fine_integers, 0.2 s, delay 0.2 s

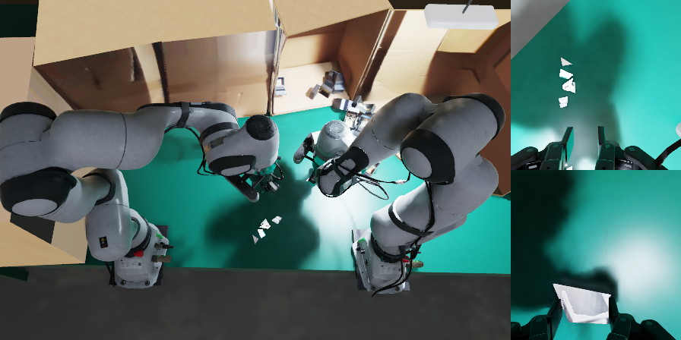R 259 -210 12, 1 0 -100, 83 -55 1, 54. L 131 10 223, 0 0 -100, 67 74 0, 30. Camera -300 29 1284, 42 -1 -91, 2 -100 1
25932,-21034,1231,27600,14848,130,5434,13077,1001,22252,11249,29318,-64,3038

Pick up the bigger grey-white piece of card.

25906,-21035,1637,27597,14831,197,1451,13040,989,22253,11260,29302,-83,3031
